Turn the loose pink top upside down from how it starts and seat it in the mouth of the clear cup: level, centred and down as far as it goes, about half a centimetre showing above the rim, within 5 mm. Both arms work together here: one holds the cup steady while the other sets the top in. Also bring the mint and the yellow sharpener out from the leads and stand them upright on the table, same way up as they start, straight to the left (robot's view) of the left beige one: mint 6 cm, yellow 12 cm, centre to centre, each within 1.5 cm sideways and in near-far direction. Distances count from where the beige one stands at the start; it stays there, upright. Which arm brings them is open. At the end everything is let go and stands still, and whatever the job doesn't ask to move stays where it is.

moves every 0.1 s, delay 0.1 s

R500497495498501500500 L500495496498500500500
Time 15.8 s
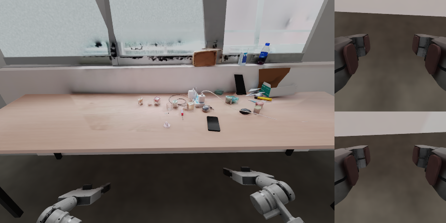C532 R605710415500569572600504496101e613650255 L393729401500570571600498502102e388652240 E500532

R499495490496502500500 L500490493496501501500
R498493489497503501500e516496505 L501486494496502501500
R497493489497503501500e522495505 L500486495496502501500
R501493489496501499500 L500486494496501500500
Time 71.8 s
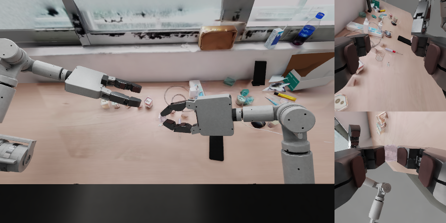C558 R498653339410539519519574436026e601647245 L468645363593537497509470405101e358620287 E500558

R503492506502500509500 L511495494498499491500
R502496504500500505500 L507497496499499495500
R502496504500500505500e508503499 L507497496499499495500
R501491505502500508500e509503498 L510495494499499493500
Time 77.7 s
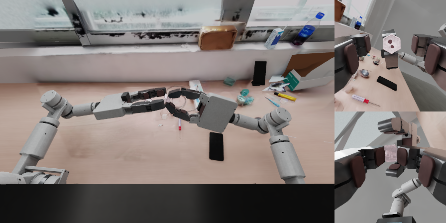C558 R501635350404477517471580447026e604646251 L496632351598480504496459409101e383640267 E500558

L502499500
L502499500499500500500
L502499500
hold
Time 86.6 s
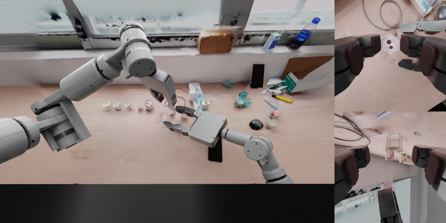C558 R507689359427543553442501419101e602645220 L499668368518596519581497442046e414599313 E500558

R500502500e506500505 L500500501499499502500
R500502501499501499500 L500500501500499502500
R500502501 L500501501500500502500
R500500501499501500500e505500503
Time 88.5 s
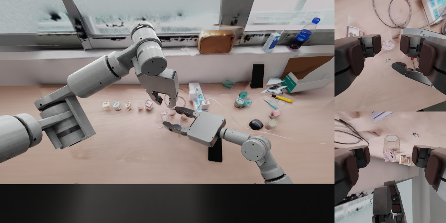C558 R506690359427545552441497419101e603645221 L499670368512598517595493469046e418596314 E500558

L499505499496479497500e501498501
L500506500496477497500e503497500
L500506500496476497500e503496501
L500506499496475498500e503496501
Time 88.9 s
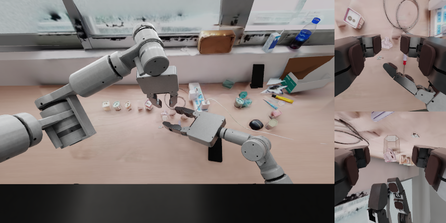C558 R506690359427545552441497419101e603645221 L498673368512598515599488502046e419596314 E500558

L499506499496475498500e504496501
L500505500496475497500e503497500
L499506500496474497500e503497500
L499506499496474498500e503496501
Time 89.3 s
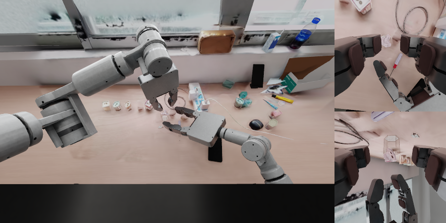C558 R506690359427545552441497419101e603645221 L498676368510599513588485545046e420594314 E500558

L499505499496475498500e503496501
L499505500496475498500e503497501
L499505500496475498500e502497500
L499505500497476498500e502497501
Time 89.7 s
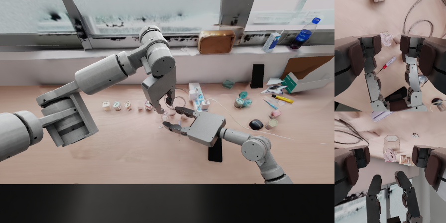C558 R506690359427545552441497419101e603645221 L497678368508599510567487573046e421593315 E500558

L499505499497478498500e501498500
L499504499497479499500e502498500
L499504500498481499500e502497500
L499503500498483499500e501498501
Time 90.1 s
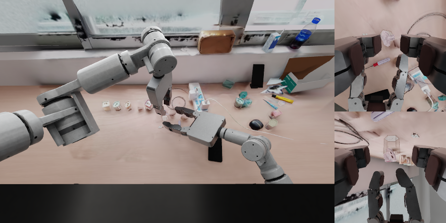C558 R506690359427545552441497419101e603645221 L497680367507599509536489593046e422592315 E500558

L498503500498485499500e501498500
L499502500499487499500e501498500
L500502500499490500500e501498500
L499502500499493500500e502498500
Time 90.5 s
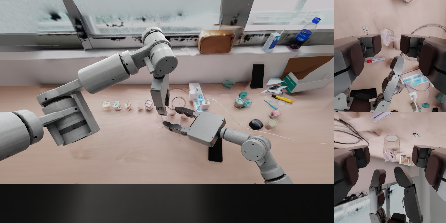C558 R506690359427545552441497419101e603645221 L496682367507599508517491598046e423592315 E500558

L499500500500496500500e500499500
Le500499500
hold
hold
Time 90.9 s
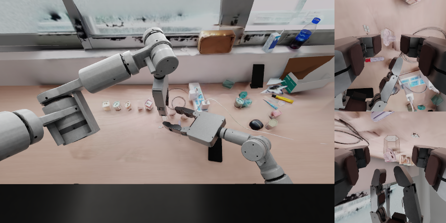C558 R506690359427545552441497419101e603645221 L497682367506599508514491599046e423591315 E500558

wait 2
L500503501500500500511
L499506501500500500511
L498507500
L499506500500500500508e508513491
L499505500e509514490
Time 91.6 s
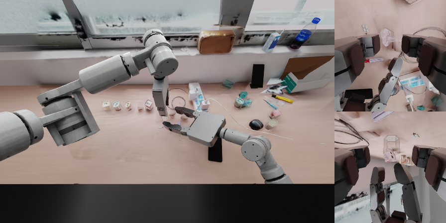C558 R506690359427545552441497419101e603645221 L495683369506599509514490598056e423593314 E500558

L502506497
L501505499499500500507
L501504500
L501503500e504506495
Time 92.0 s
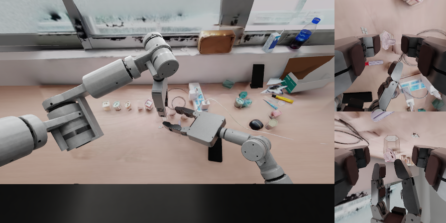C558 R506690359427545552441497419101e603645221 L496686368506600508514492599049e425596312 E500558

L500503500500500500506e504507494
L501503499
L500502499
L500502500500500500506
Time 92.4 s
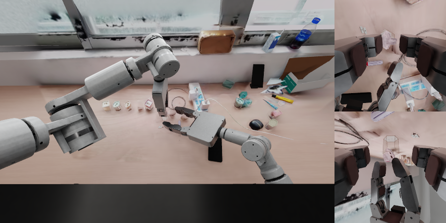C558 R506690359427545552441497419101e603645221 L496687368506599508514491599052e426597311 E500558

hold
L501502500
L500502500500500500507
L500502500
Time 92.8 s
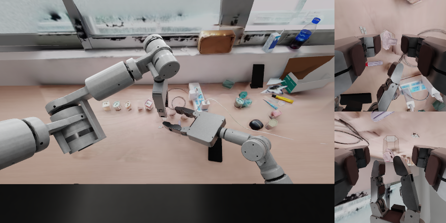C558 R506690359427545552441497419101e603645221 L496688368506600508514492599056e426597311 E500558

L500502500
L500502500500500500506
L500502501
L500502500
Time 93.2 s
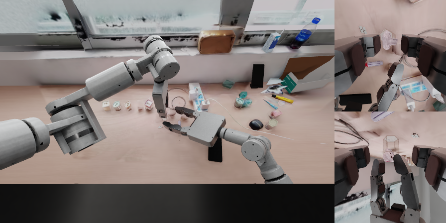C558 R506690359427545552441497419101e603645221 L496689368506600508514492599049e426598310 E500558

L500502500500500500505
hold
hold
L500500500500500500506
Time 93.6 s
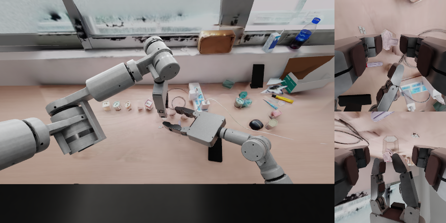C558 R506690359427545552441497419101e603645221 L496689368507599508514492599056e426598310 E500558

hold
hold
L500499500500500500507
hold
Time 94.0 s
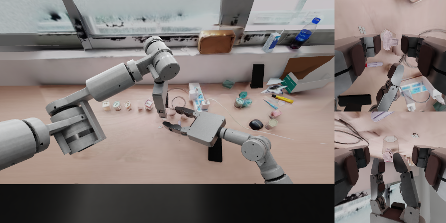C558 R506690359427545552441497419101e603645221 L496689368506599508514492599057e426598310 E500558

hold
L500500500500500500506
hold
hold
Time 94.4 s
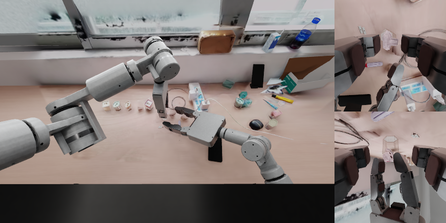C558 R506690359427545552441497419101e603645221 L496689368507599508514492599049e426598310 E500558

L500499500500500500506
hold
hold
L500500500500500500505
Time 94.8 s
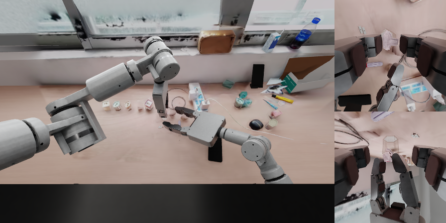C558 R506690359427545552441497419101e603645221 L496689368507599508514492599055e426598310 E500558

hold
hold
L500499500500500500505
L500499500500500500505
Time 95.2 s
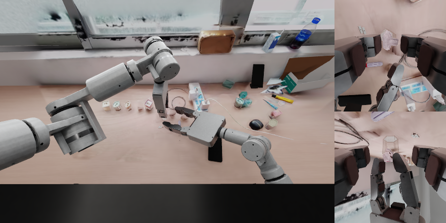C558 R506690359427545552441497419101e603645221 L496689368507599508514492599057e426598310 E500558

hold
hold
L500500500500500500505
hold
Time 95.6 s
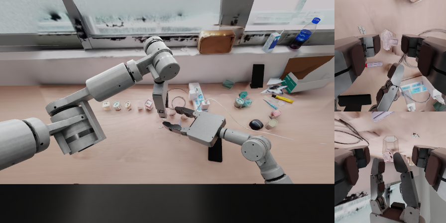C558 R506690359427545552441497419101e603645221 L496689368507599508514492599050e426598310 E500558

hold
L500499500500500500505
hold
hold
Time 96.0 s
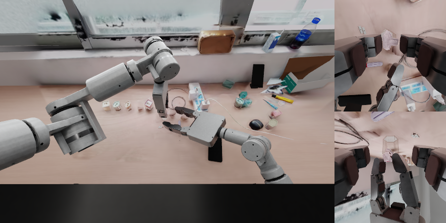C558 R506690359427545552441497419101e603645221 L496689368507599508514492599053e426598310 E500558

L500500500500500500505
hold
hold
L500499500500500500505
